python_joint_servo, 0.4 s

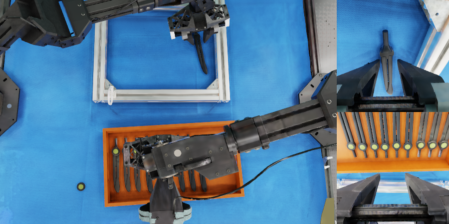R joints 17 28 -19 -6 83 -75, -117 0 132, 12 -1 -99, -4 100 -1, 38. L joints 23 56 -47 -10 76 -77, 197 -100 20, -12 -16 -98, 20 -97 13, 25. Camera -162 16 787, 19 -4 -98, 1 -100 4
right.servo_j([0.291, 0.496, -0.330, -0.109, 1.449, -1.301])
right.gripper.move(0.038)
left.servo_j([0.394, 0.976, -0.825, -0.178, 1.320, -1.338])
left.gripper.move(0.025)

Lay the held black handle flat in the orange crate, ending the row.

left.servo_j([0.384, 0.975, -0.803, -0.178, 1.307, -1.345])
